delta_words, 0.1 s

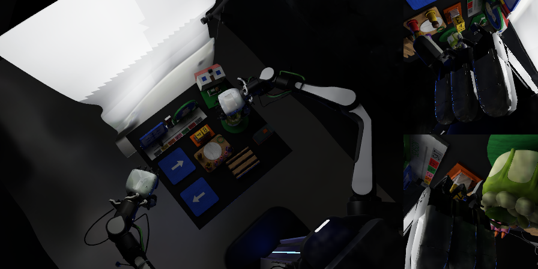R 123 1343 471, 11 82 -56, 98 0 19, 58, tips 39 113 69, 42 30 76, 23 74 5, 38 72 -9, 49 71 -26. L -170 1232 151, 62 78 -9, 15 -1 99, 18, tips 34 -95 73, 35 -49 74, 17 -76 7, 31 -76 -4, 42 -79 -24. Camera 1392, 0 96 28, 100 0 0

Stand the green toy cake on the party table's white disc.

R left 20 up 6 near 28 ccw 6 tipleft 1 close 8 L right 0 tipaway 0 open 3t500500500i500499500m500500500
